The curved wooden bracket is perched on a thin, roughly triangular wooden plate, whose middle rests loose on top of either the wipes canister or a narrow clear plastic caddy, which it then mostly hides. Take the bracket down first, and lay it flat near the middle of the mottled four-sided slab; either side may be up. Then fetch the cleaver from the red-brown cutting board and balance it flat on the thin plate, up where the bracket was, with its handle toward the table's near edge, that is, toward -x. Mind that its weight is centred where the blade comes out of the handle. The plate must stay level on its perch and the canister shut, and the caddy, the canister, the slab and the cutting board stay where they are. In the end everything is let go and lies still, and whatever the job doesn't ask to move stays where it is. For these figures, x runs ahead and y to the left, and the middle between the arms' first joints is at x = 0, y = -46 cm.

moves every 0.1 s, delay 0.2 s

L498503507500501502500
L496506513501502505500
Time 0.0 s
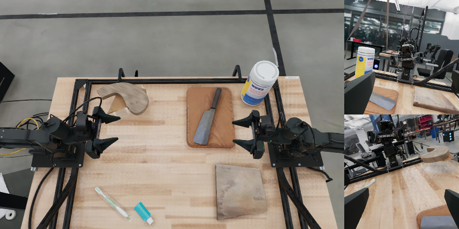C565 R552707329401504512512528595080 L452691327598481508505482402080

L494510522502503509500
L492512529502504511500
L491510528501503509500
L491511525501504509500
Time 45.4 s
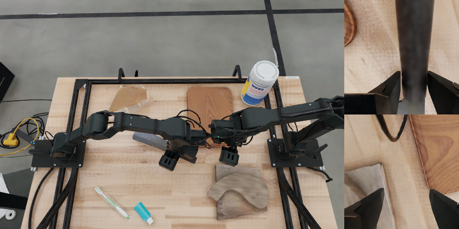C565 R550727321488599500531504595047 L499742322497600499455498411026

L475467523500517499490
L477476524500515499490
L476483524500513500490
L479487525500513499490
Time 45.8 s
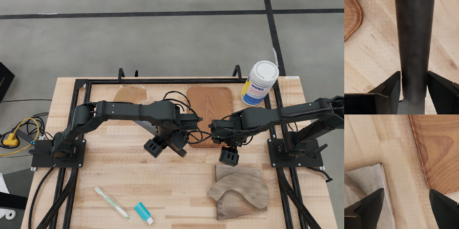C565 R550727321488599500531504595047 L490727329497600499434498425026

L477490527500513500490
L476492528500513500490
L477495529500513499490
L477497529501514499490
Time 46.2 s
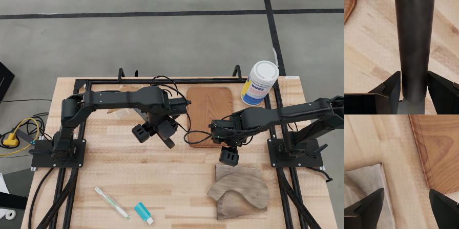C565 R550727321488599500531504595047 L479722341497600499420497440026

L477498529501514499490
L486498518500508499490
L486500517500508499490
L483500522500510499490
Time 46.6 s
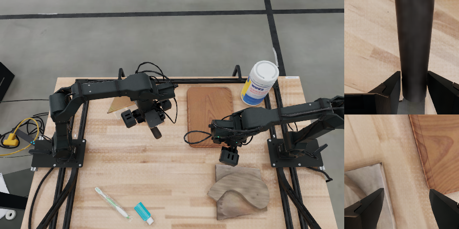C565 R550727321488599500531504595047 L471722352498600499411497455026

L477502529500513500490
L486500519500508500490
L486501518501508499490
L483501522501510499490
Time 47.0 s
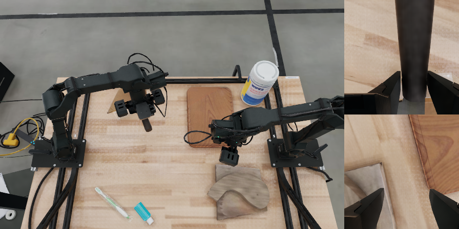C565 R550727321488599500531504595047 L464723360497600499405497468026

L476503529500513500490
L486501518500508499490
L487502515500508499490
L486503516500509499490
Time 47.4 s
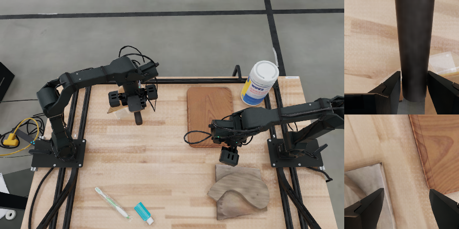C565 R550727321488599500531504595047 L456724369498600498402497481026

L484504520500509500490
L487502516501507500490
L493500509501504499490
L495501507500503499490
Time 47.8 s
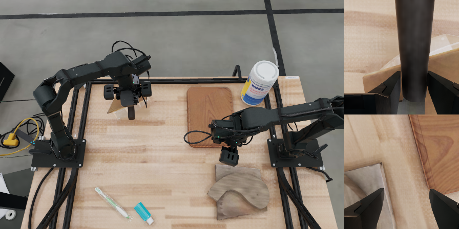C565 R550727321488599500531504595047 L451726375498600498400498491026

L495502507500503499490
L495503507500503499490
L496502506501503500490
L497501505
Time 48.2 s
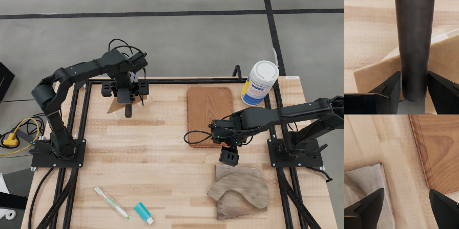C565 R550727321488599500531504595047 L449727378498600498400498495026

L497501504500502499490
L498501503
L499501502
L500502501
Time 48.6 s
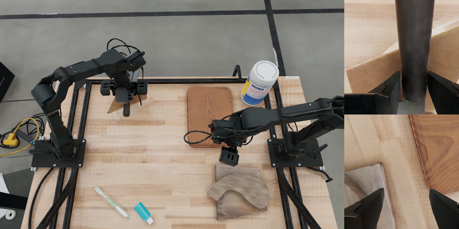C565 R550727321488599500531504595047 L448728379499600498400499498026

L500502501
hold
hold
hold
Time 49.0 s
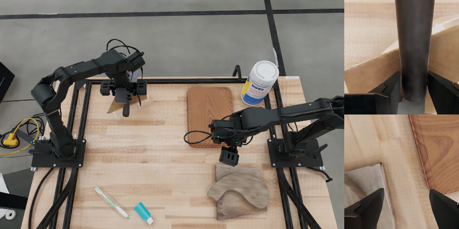C565 R550727321488599500531504595047 L447729379499600498400499498026

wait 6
L500502500
L500504500
L500506500
L499505500
L500505500
L500506500
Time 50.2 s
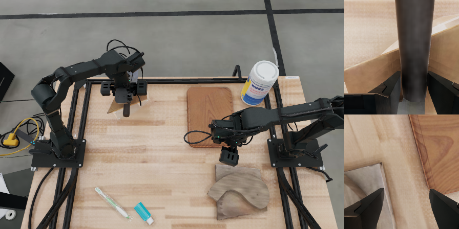C565 R550727321488599500531504595047 L448731380499600499400499498026

L500506500
L499505499
L499505499
L500506500
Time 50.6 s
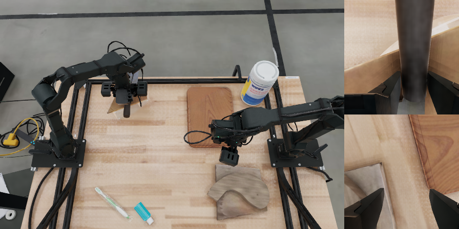C565 R550727321488599500531504595047 L448732380500600499400500498026

L499508499
L500500500500500500490
L500500500
L500501500
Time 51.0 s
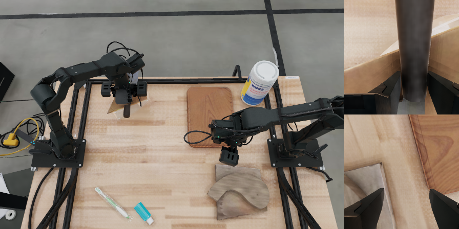C565 R550727321488599500531504595047 L448732380500600499400500498026

hold
hold
L500502500500500500523
L500502500500500500523
L500501500500500500520
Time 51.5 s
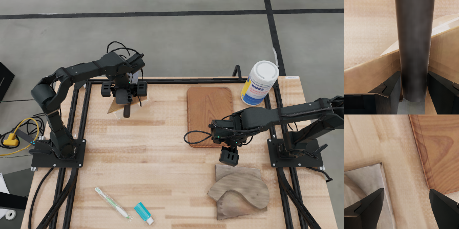C565 R550727321488599500531504595047 L448732380500600499400500498027

hold
hold
hold
hold
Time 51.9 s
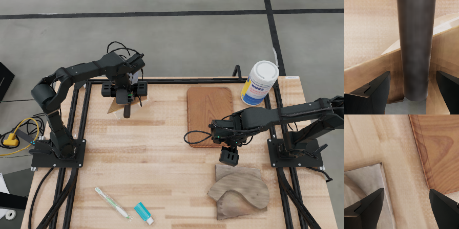C565 R550727321488599500531504595047 L448733380501600500400501498047

L499494499
L500486500
L500473500
L500464500
L499460500
L499460500
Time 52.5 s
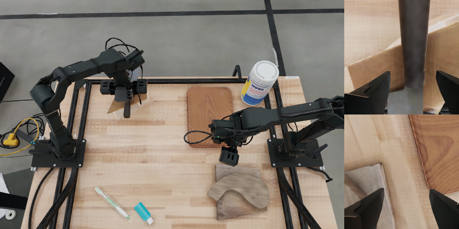C565 R550727321488599500531504595047 L448724380501600500400501498047

L499469500
L500478501
L500490500
L500496500
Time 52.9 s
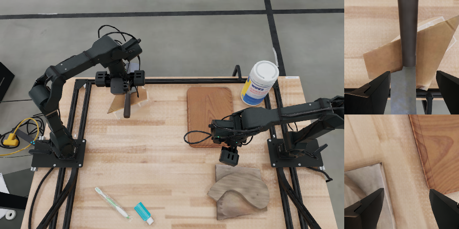C565 R550727321488599500531504595047 L448711380501600500400501498047

hold
hold
hold
hold
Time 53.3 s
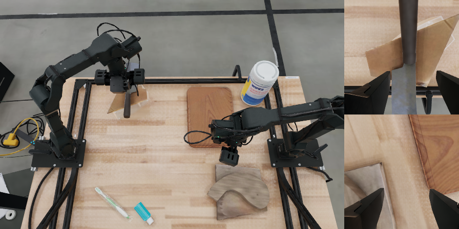C565 R550727321488599500531504595047 L448710380500600500400500498047

hold
hold
hold
hold
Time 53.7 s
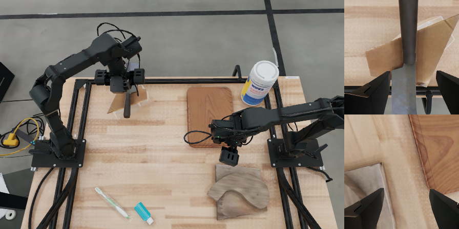C565 R550727321488599500531504595047 L448710380500600500400500498047

hold
hold
hold
hold
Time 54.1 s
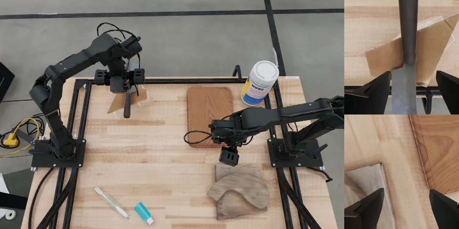C565 R550727321488599500531504595047 L448710380500600500400500498047

hold
hold
hold
hold
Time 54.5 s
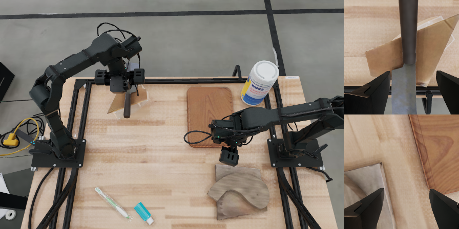C565 R550727321488599500531504595047 L448710380500600500400500498047

done
